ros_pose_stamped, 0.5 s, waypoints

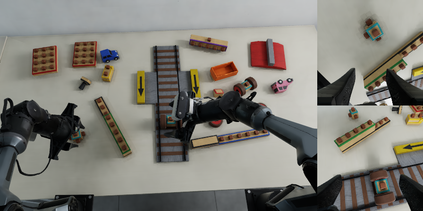R 263 -12 123, 15 69 -70, 98 -20 1, 100. L 218 286 121, 10 -23 -97, 95 -27 17, 55. Camera -25 34 827, 43 -1 -90, -3 -100 0
right_pose: {position: {x: 0.2629, y: -0.0122, z: 0.1226}, orientation: {x: -0.714, y: -0.585, z: -0.301, w: 0.240}}
right_gripper: {position: 0.0998}
left_pose: {position: {x: 0.2180, y: 0.2864, z: 0.1209}, orientation: {x: 0.798, y: 0.589, z: -0.028, w: 0.125}}
left_gripper: {position: 0.0547}

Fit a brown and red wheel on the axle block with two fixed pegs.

left_pose: {position: {x: 0.2364, y: 0.3288, z: 0.0969}, orientation: {x: 0.609, y: 0.722, z: -0.184, w: 0.274}}
left_gripper: {position: 0.0559}
